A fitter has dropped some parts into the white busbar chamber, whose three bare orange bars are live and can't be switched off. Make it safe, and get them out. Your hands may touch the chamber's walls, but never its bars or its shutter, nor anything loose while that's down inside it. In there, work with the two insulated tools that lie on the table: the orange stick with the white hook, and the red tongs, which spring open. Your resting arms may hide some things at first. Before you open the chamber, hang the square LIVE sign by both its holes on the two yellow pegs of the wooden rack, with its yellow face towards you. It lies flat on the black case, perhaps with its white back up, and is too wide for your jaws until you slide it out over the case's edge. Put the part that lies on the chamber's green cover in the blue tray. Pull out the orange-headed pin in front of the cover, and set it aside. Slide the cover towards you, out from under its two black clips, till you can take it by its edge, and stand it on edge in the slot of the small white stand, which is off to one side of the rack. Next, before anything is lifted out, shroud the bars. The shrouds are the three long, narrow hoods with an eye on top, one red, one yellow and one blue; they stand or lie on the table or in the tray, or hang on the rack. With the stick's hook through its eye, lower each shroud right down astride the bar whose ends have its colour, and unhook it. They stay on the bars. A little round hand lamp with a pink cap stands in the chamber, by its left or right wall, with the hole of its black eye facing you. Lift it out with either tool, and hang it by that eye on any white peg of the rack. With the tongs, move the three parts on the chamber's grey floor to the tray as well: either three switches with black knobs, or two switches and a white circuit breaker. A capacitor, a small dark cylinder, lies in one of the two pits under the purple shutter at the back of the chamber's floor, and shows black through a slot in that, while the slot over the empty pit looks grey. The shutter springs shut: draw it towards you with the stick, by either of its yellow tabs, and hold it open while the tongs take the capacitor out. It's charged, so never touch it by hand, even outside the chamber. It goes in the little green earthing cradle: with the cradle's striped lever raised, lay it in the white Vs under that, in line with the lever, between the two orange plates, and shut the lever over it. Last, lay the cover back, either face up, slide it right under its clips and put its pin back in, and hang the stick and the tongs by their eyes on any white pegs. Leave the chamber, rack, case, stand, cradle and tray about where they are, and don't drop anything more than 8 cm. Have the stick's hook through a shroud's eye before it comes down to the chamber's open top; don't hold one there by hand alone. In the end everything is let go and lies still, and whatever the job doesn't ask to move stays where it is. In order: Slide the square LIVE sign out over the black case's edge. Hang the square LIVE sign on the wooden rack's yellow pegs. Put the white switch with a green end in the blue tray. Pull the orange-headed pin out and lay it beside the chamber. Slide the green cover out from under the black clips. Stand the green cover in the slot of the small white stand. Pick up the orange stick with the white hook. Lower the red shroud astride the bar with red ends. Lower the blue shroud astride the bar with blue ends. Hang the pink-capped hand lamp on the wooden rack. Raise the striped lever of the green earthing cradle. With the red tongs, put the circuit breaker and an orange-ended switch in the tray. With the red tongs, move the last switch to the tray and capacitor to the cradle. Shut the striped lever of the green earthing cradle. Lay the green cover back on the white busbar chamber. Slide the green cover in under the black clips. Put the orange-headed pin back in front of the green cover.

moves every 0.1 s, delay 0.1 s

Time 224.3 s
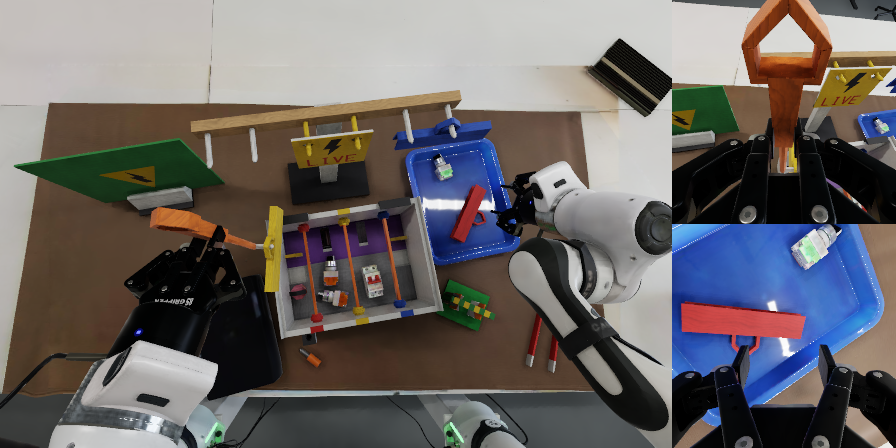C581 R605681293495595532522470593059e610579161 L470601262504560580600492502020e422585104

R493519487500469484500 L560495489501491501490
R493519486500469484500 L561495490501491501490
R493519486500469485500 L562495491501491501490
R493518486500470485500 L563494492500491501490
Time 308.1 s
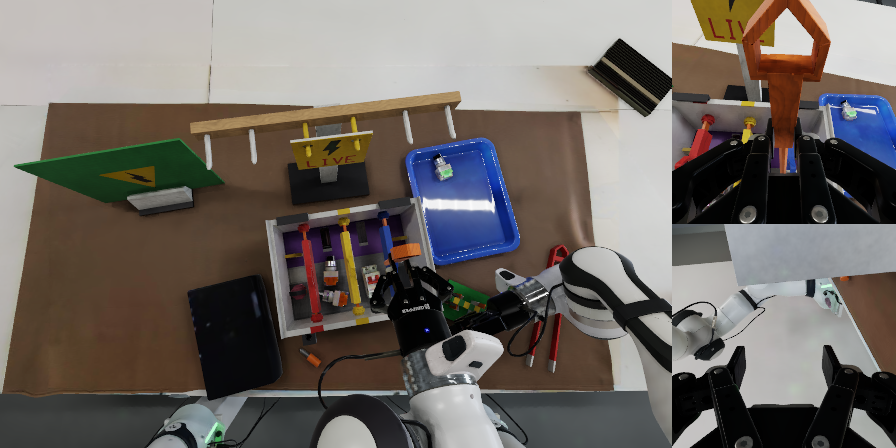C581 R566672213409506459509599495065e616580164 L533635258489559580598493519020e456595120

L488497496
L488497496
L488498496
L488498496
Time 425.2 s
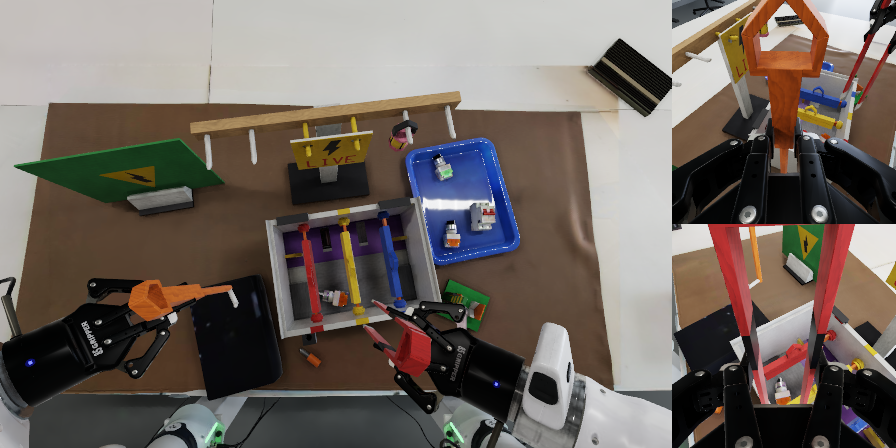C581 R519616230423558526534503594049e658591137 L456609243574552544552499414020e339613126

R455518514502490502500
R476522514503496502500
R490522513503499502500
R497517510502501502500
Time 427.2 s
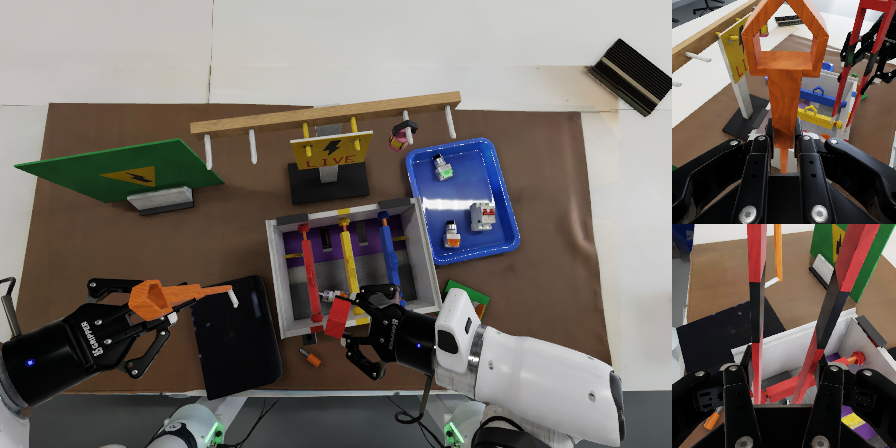C581 R505631233419556517522501598049e650588154 L456609243574552544552499414020e339613126

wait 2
R501502498502498500500
R503505496503496500500
R504508493504494501500
R506510491505493502500
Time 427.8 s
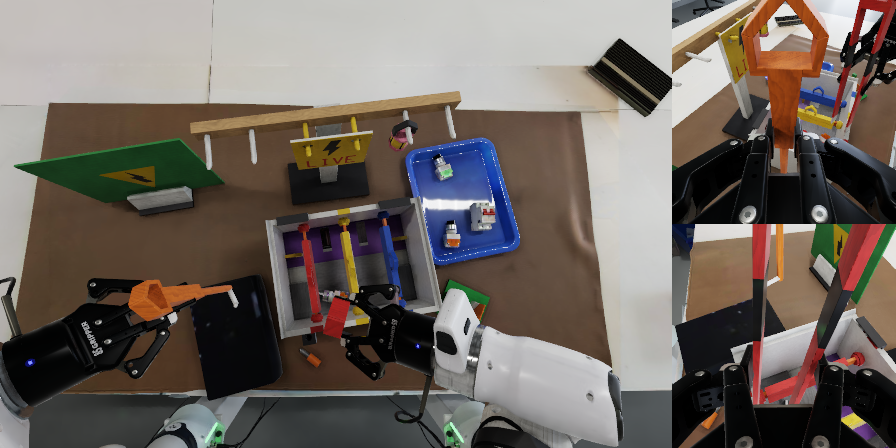C581 R505632233419557517520499598049e650588155 L456609243574552544552499414020e339613126

R505513492503494502500
R504514492502495503500
R504514493500496503500
R503514495500497503500
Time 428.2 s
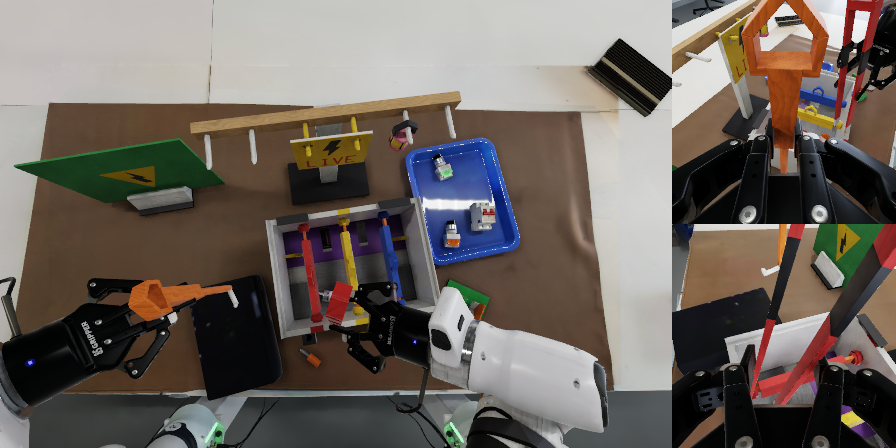C581 R505637234419557517517495598049e650588156 L456609243574552544552499414020e339613126

R504513494499497503500
R504513494499497503500
R504513492499498503500
R504512492500498504500
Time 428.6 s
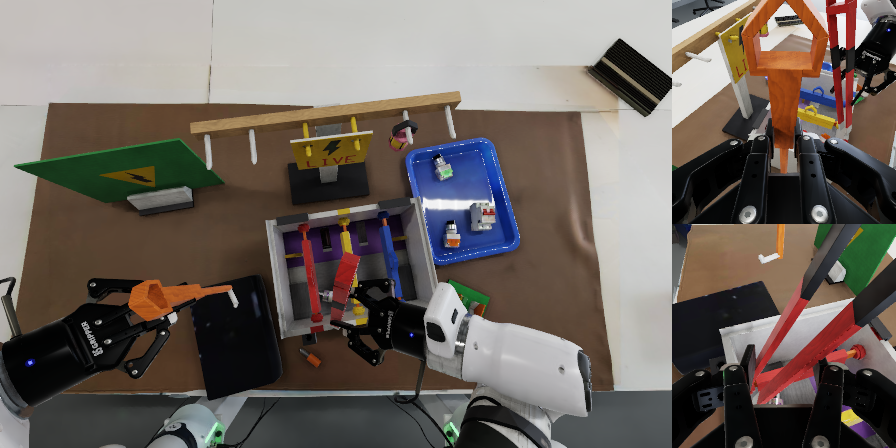C581 R505642235419557516517495598049e650589159 L456609243574552544552499414020e339613126

R504513490500497503500
R505517489499497502500
R505519489499496502500
R505521488499496501500
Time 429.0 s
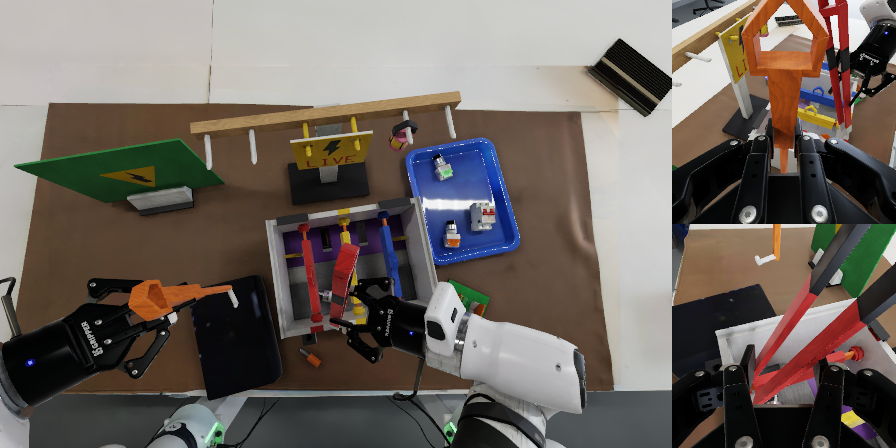C581 R505642235418555518518495598050e650590160 L456609243574552544552499414020e339613126

R506520488499496500500
R506520487499496500500
R506520487499496499500
R506520487499496499500
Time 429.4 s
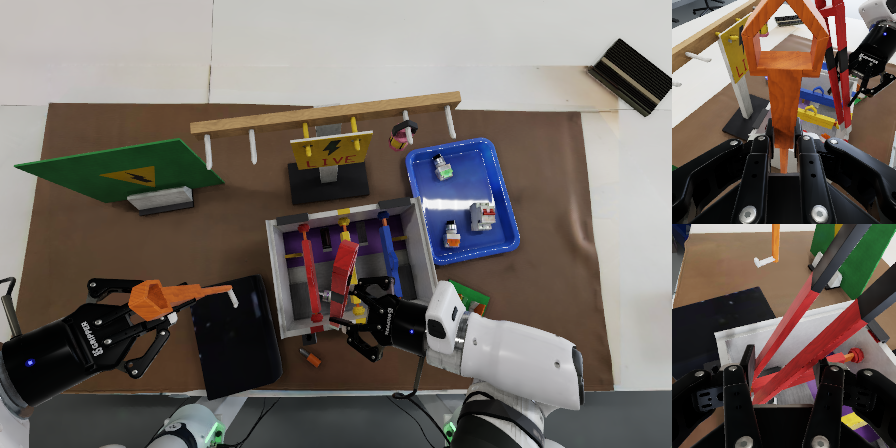C581 R505643236417553518518495598050e651590161 L456609243574552544552499414020e339613126

R506520487499496499500
R506520487499496499500
R506520487498496499500
R506520487498496499500
R506520487498496499500
R506521487499496499500
R506521487499496499500
R506521486499496499500
R506521486499496498500
R506521486498496498500
R506521487498496498500
R506521487498496498500
R506521487498496498500
R506521487498496498500
R505516489498496498500
R503511492498496498500
R502506495498496498500
R501501497498496498500
R501497498499496498460
R500492500499497499460
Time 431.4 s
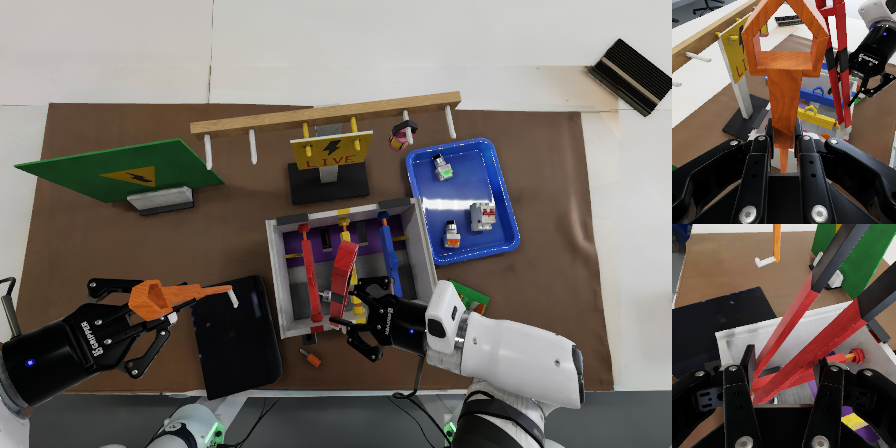C581 R505643235417554517517495598049e651590162 L456609243574552544552499414020e339613126

R500488500499498499460
R502485501499498499460
R502477502500499500468
R502466504500500501468
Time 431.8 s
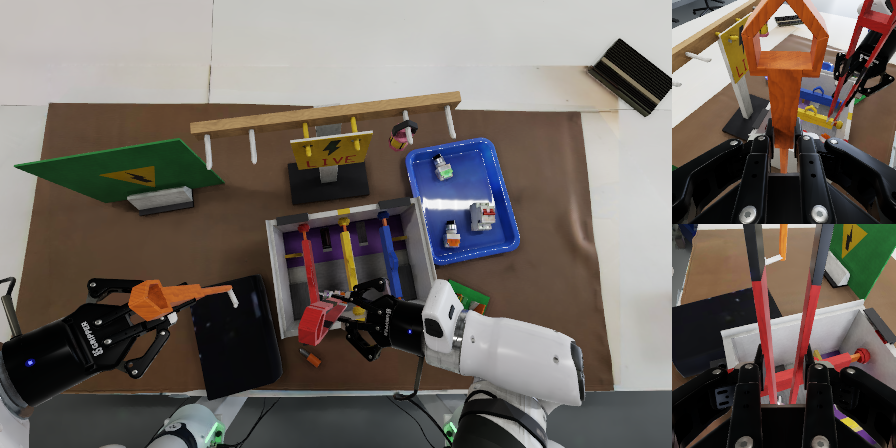C581 R504642234418555514515496599031e651590162 L456609243574552544552499414020e339613126

R503458504501500501468
R503454503
R504456503
R504458503
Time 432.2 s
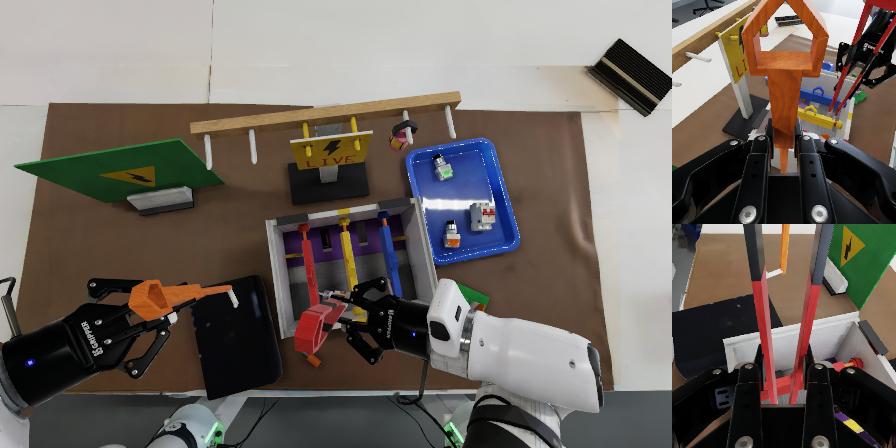C581 R504635235418555514513494599031e651590160 L456609243574552544552499414020e339613126

R504468503498502501490
R504476502498502501490
R504482502498502501490
R504484502498503501490
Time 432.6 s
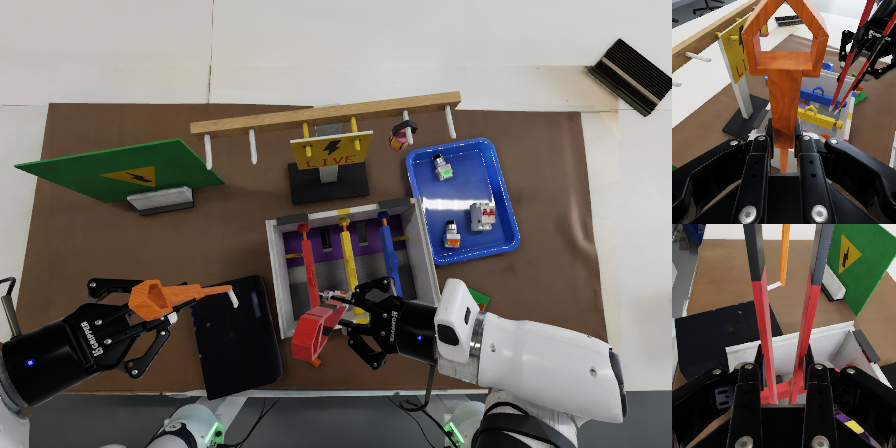C581 R504630235418555514512494599031e651589158 L456609243574552544552499414020e339613126

R504484502498503501490
R504484502498503501490
R504487502
R503491501
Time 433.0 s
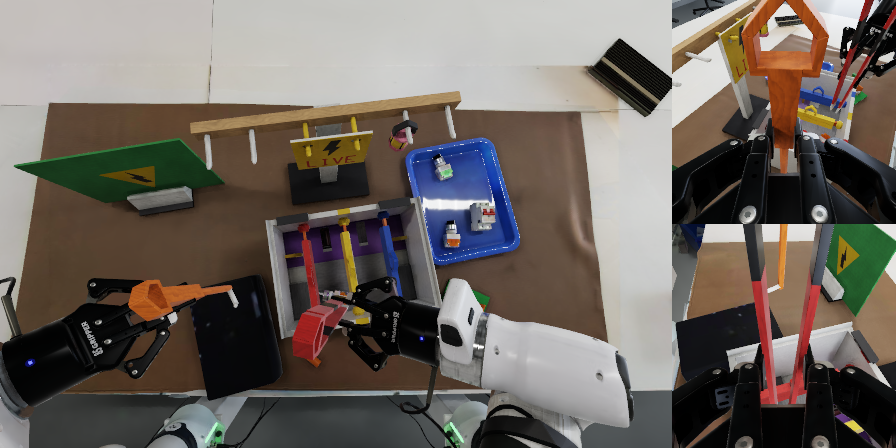C581 R504628235417555514514496599031e651589157 L456609243574552544552499414020e339613126

R502496501
hold
hold
hold
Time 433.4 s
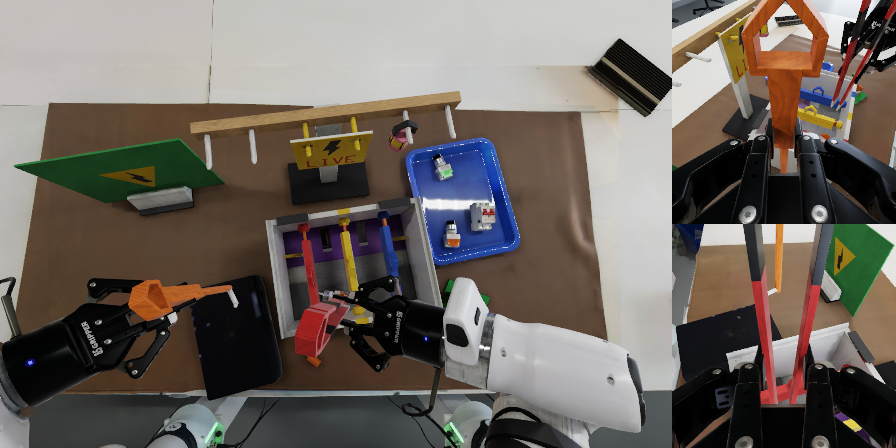C581 R505626236418555515515496599031e651589157 L456609243574552544552499414020e339613126

hold
R514502501497502498490
R527503502493506495490
R549504505489511492490
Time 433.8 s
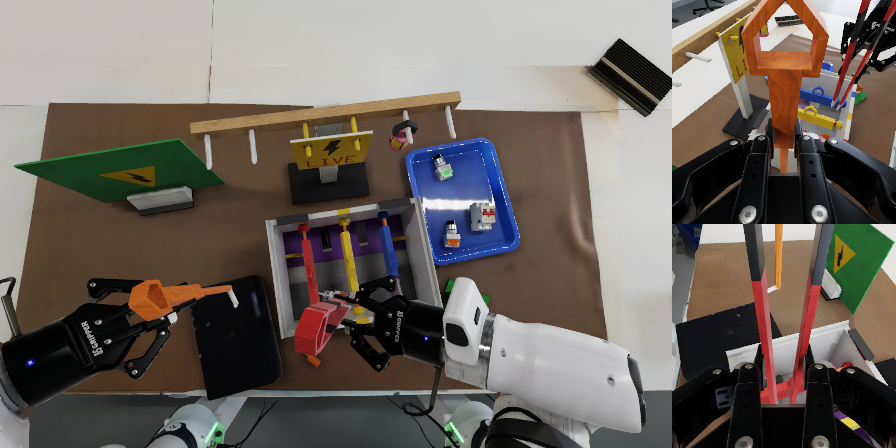C581 R507627236419557515517498599031e652589153 L456609243574552544552499414020e339613126

R565503506486515490490
R574503506484518488490
R577503504483519488490
R577502502482519489490
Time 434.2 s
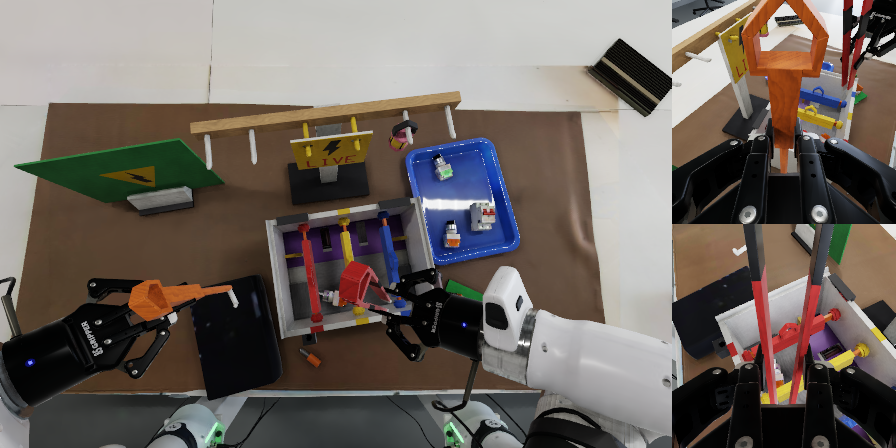C581 R525630239430569518532509594031e653588143 L456609243574552544552499414020e339613126

R575501501482518489490
R574502502482518490490
R572502503483518489490
R570505503483518489490
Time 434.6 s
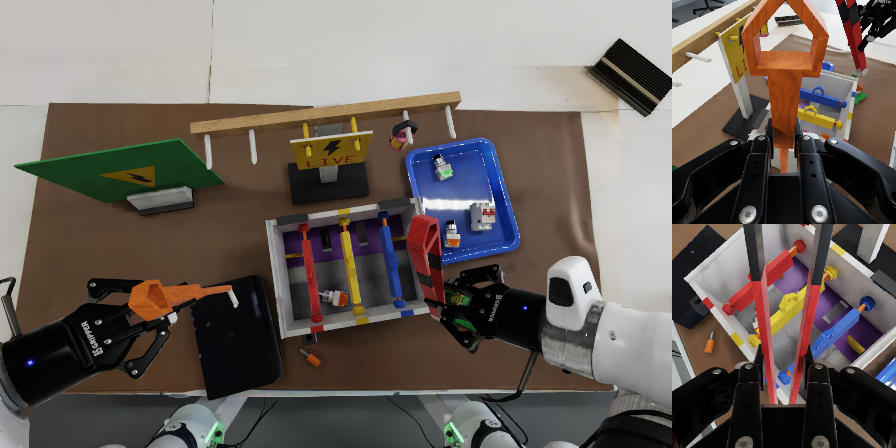C581 R549632241444581516553520582031e652588131 L456609243574552544552499414020e339613126

R569508504483518489490
R567514506483518488490
R566520509484517488490
R563528513484517487490
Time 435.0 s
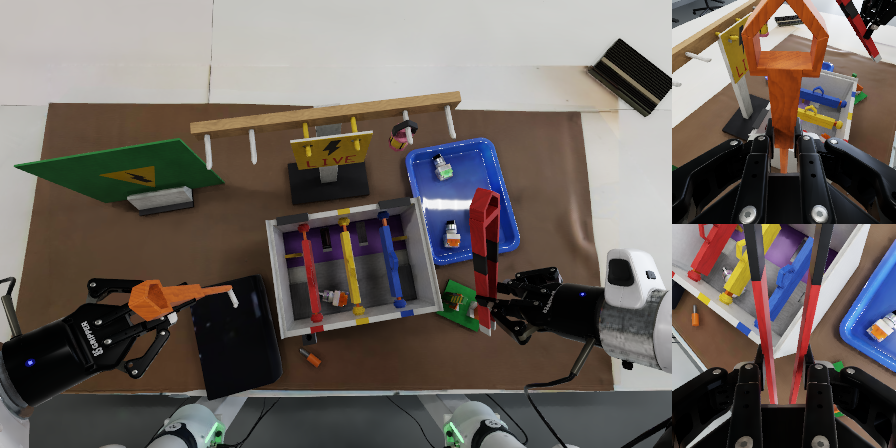C581 R576636241459591509572527563031e650587126 L456609243574552544552499414020e339613126

R561534515483517487490
R558539516483516488490
R556543516484515488490
R556545516485514488490
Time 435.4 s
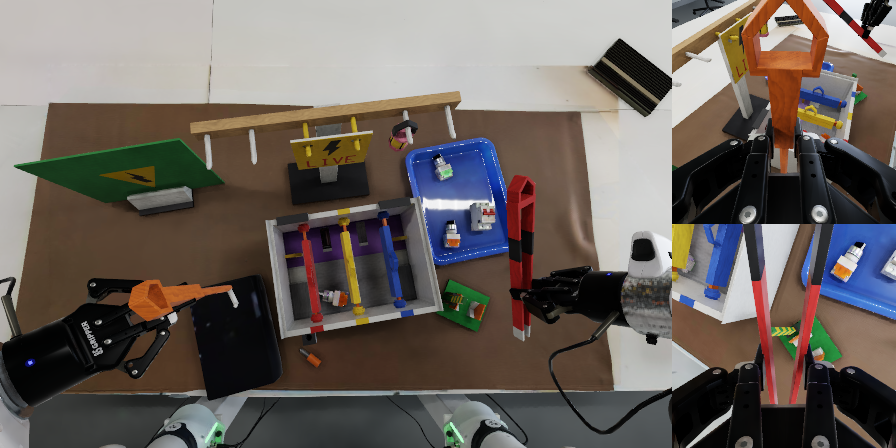C581 R596646243471596499586527544031e644584127 L456609243574552544552499414020e339613126

R555547515485514488490
R555547514485514488490
R555547514485514488490
R556547514485514488490
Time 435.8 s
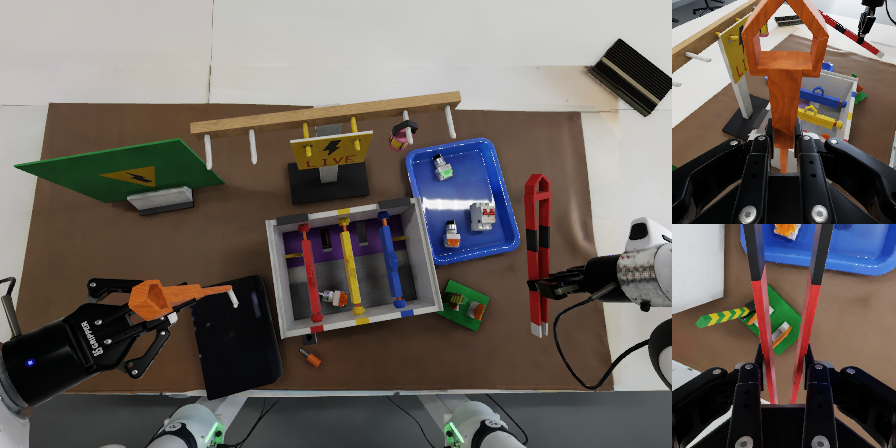C581 R613661245480597488594522526031e636580135 L456609243574552544552499414020e339613126

R557547515484514488490
R557547515484514488490
R556546516484513488490
R553547517485512489490
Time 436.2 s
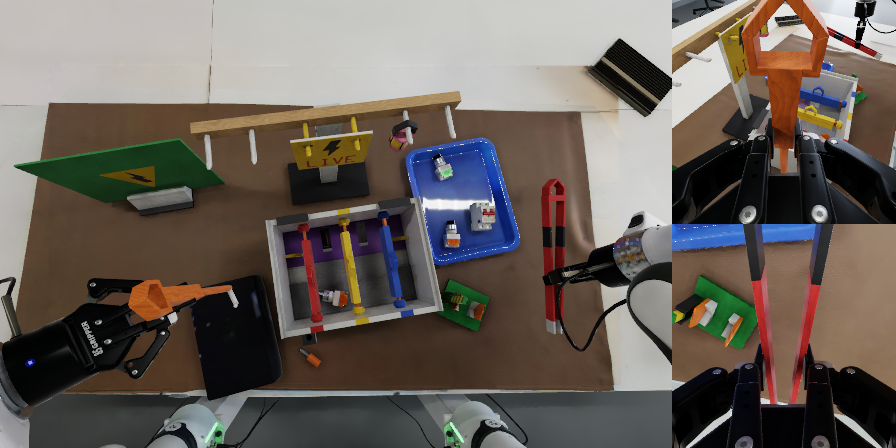C581 R632674246489596475599513506031e624578148 L456609243574552544552499414020e339613126

R553548518485511490490
R545550518487509491490
R538551518489507493490
R525547517492503495490
